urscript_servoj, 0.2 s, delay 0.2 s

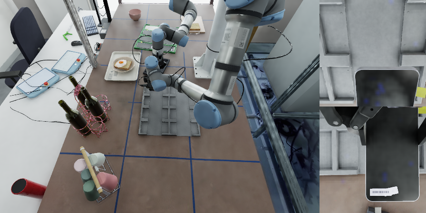R joints 24 -19 60 -88 106 -16, 423 157 98, 0 0 -100, 100 -1 0, 7. L joints -43 -105 -95 -130 -128 -158, 444 279 86, -1 -35 -94, 100 -1 0, 76. Camera 369 1127 995, 3 -58 -82, -100 -4 -1
servoj([0.4184, -0.3386, 1.0481, -1.5398, 1.8431, -0.2819]) # right
rq_move(235) # right
servoj([-0.7494, -1.8355, -1.6520, -2.2666, -2.2314, -2.7625]) # left
rq_move(33) # left

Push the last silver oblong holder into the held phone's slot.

servoj([0.4157, -0.3179, 1.0175, -1.5292, 1.8418, -0.2796]) # right
rq_move(237) # right
rq_move(151) # left
